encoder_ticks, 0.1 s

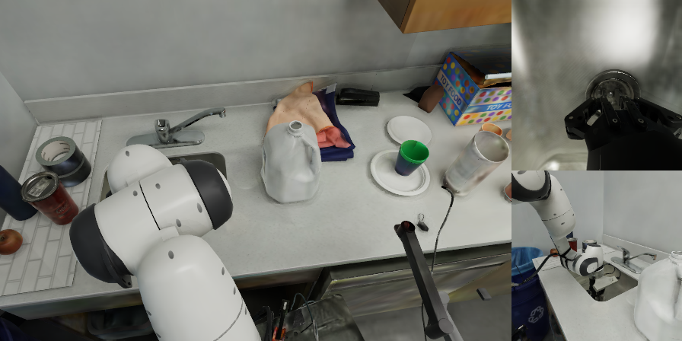R joints 12 43 -3 -113 6 157 -74, 587 86 -170, 0 0 -100, -98 20 0, 26. Camera 15 -5 824, 56 -19 -80, -33 -94 0
2188,2534,2010,758,2118,3832,1206,26

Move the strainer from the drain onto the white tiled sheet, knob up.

2188,2530,2009,754,2116,3830,1205,26
